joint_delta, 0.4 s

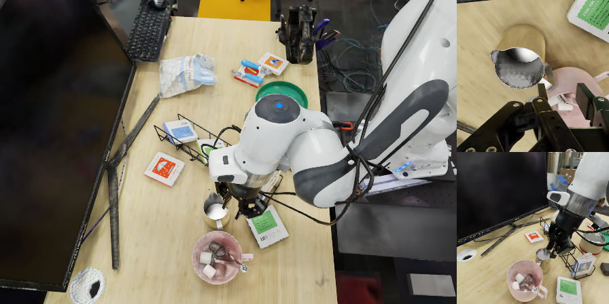R joints 22 7 5 -137 19 160 -46, 502 258 145, 18 22 -96, -82 57 -2, 36. Camera 497 466 854, 3 -46 -89, -100 -8 0

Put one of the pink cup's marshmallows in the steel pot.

R528569523560505538535499
